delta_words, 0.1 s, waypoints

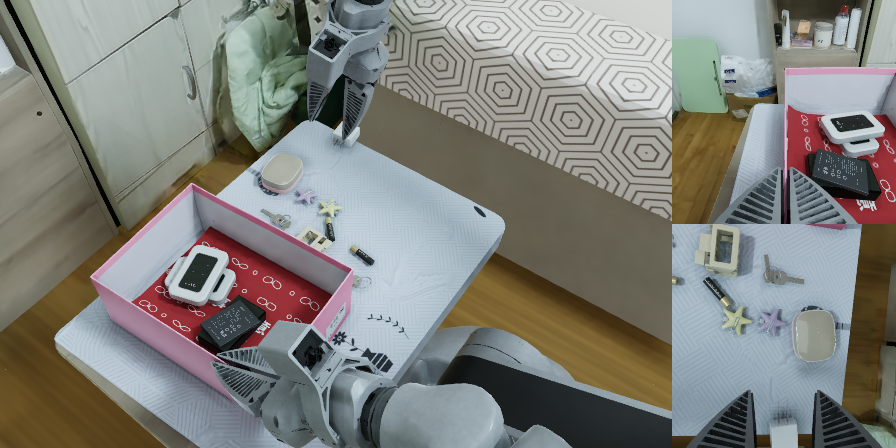R -5 670 747, -18 98 7, -84 -20 51, 52. L -128 686 338, -72 52 46, 54 0 84, 4. Camera 787, 0 78 63, 100 0 0

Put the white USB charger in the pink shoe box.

R right 18 down 27 away 40 tipaway 2 ccw 2 open 2 L left 1 tipaway 1 ccw 1 close 4
